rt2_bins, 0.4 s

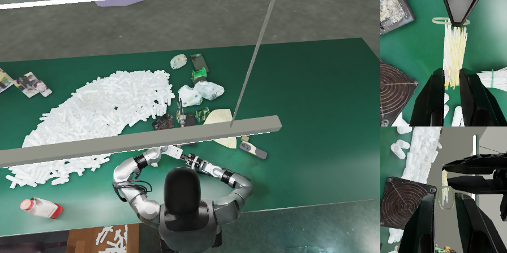R 305 43 109, 47 88 -2, -21 13 97, 16. L 324 93 117, 23 -11 -97, -87 42 -26, 12. Camera -86 -12 1072, 50 -2 -87, -5 -100 -1

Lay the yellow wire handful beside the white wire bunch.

0 131 138 128 128 128 128 208 128 128 128 128 128 128 232
